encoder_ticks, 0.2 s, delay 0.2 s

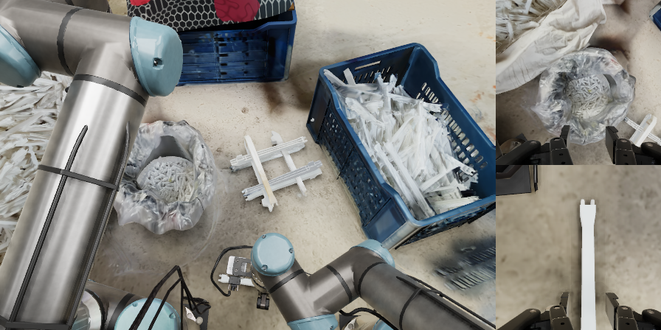R joints 125 -107 152 -135 -90 131, 132 14 26, 0 0 -100, 100 -10 0, 45. L joints 78 -107 91 -74 -90 112, 373 300 413, 0 0 -100, 83 -56 0, 44. Camera -31 46 963, 47 3 -88, 6 -100 0
3469,829,3777,511,1026,3534,45,2939,832,3080,1207,1024,3328,44

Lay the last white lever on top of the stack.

3470,846,3784,488,1025,3541,4,2939,832,3080,1207,1024,3328,44
